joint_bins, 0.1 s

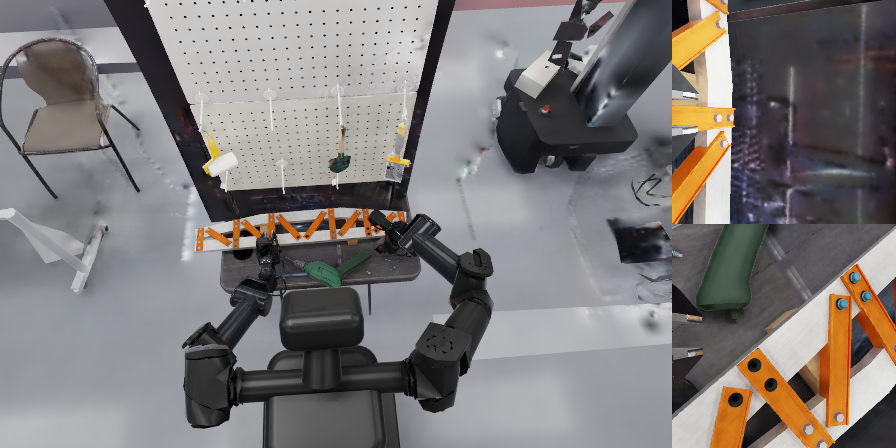R joints -56 -37 81 -64 -44 34 27, 541 -211 69, 26 37 -89, 80 -59 -2, 19. L joints -22 18 -46 -56 38 -14 26, 598 194 91, 96 5 -27, 5 -100 0, 19. Camera -129 -26 1452, 49 -2 -87, -5 -100 -1

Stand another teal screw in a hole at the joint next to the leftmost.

122 137 141 136 141 129 142 48 127 127 133 112 140 152 150 48
